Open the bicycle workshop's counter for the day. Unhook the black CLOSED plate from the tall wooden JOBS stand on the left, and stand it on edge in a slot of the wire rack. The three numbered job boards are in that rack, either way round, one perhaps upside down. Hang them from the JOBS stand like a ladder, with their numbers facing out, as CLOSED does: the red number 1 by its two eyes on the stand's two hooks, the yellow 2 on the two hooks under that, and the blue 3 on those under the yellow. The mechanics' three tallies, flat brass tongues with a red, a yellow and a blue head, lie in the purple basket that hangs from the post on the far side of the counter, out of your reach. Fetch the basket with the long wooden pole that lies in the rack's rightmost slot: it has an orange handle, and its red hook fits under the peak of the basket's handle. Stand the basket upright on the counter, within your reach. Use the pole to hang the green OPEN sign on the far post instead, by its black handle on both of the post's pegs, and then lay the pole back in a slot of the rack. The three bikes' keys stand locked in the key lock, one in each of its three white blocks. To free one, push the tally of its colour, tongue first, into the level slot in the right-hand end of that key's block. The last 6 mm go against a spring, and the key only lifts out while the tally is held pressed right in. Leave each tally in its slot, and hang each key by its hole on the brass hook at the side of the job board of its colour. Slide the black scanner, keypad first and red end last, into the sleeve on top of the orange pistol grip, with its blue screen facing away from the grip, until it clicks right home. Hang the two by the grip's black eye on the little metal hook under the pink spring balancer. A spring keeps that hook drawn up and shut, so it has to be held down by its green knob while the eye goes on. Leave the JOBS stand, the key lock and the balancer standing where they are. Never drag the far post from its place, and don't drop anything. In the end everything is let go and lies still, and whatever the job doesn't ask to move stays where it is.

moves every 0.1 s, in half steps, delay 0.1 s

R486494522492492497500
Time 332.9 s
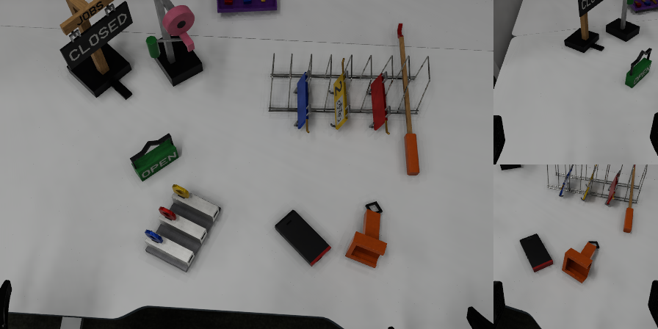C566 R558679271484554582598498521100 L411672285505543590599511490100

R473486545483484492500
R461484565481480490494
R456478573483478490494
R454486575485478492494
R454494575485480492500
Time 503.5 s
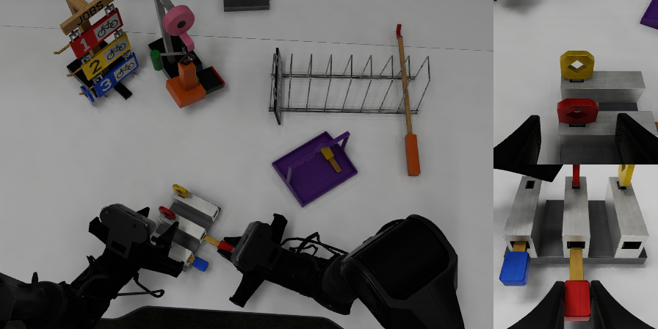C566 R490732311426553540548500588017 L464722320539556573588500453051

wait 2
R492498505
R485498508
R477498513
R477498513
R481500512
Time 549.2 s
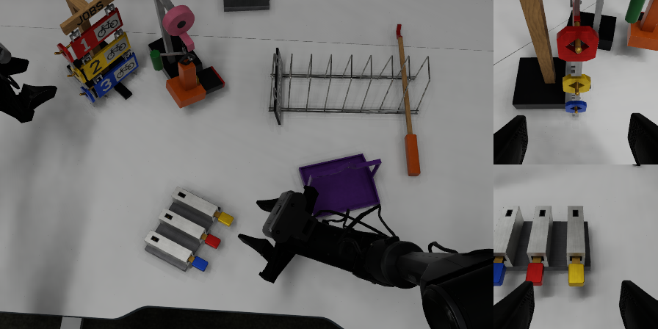C566 R502716317426553541548500588059 L414696374554564555571500430069

done
